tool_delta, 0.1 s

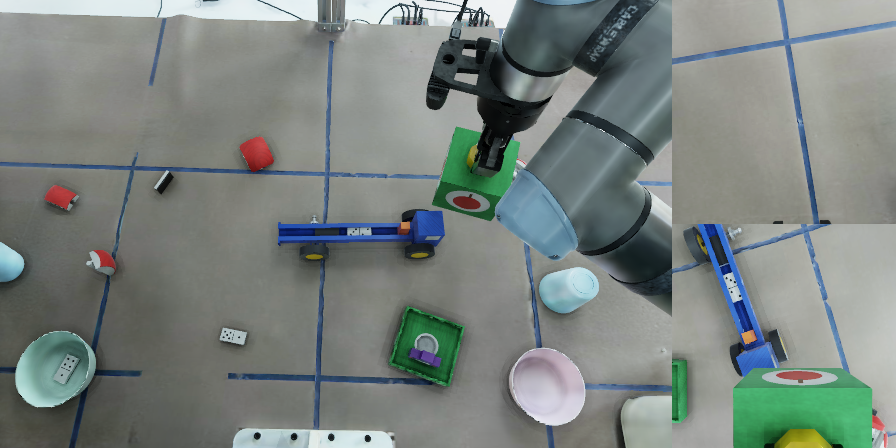R 217 550 308, 7 100 -1, 32 -1 95, 41. L -839 582 242, -3 100 -4, 99 2 -17, 26. Camera 807, 1 94 35, 100 -1 0

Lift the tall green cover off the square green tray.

R500505496500500500459 L500500500500500500501
